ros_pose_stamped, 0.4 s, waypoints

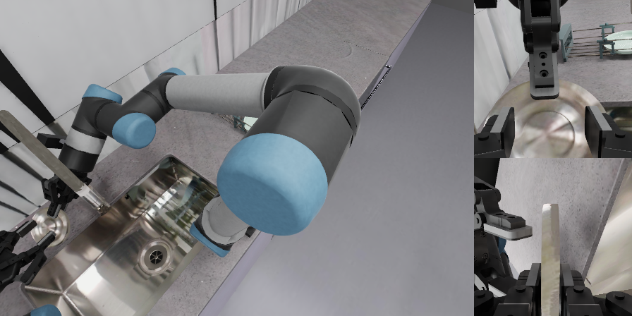R 286 66 513, -14 83 -54, 25 -50 -83, 11. L 269 126 511, 25 -94 -22, -96 -22 -17, 44. Camera -196 -4 1077, 35 -44 -83, -79 -62 0
right_pose: {position: {x: 0.2861, y: 0.0662, z: 0.5133}, orientation: {x: -0.866, y: -0.146, z: -0.001, w: 0.478}}
right_gripper: {position: 0.0109}
left_pose: {position: {x: 0.2691, y: 0.1256, z: 0.5111}, orientation: {x: 0.577, y: -0.528, z: 0.526, w: 0.335}}
left_gripper: {position: 0.0444}

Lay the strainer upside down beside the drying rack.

right_pose: {position: {x: 0.2920, y: 0.0425, z: 0.5359}, orientation: {x: -0.869, y: -0.136, z: 0.004, w: 0.476}}
right_gripper: {position: 0.0003}
left_pose: {position: {x: 0.2640, y: 0.1424, z: 0.5316}, orientation: {x: 0.577, y: -0.528, z: 0.526, w: 0.335}}
left_gripper: {position: 0.0443}
